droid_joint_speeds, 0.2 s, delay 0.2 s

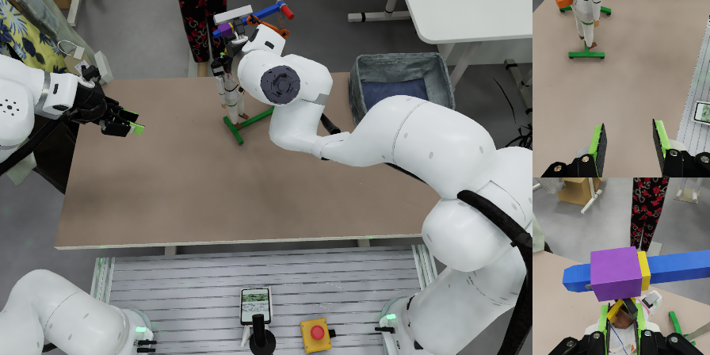R joints 45 4 -4 -109 -48 162 58, 585 63 337, 77 32 -55, 39 -92 0, 27. L joints -29 -39 29 -138 -26 115 63, 414 287 304, 13 -68 -72, -86 -44 26, 50. Camera -140 -8 1093, 45 -1 -89, -4 -100 -1

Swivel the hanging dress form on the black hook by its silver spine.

[-0.16, -0.02, 0.25, -0.09, 1.53, 0.10, -1.69, 1.00, 0.00, 0.00, 0.00, 0.00, 0.00, 0.00, 0.00, 0.43]
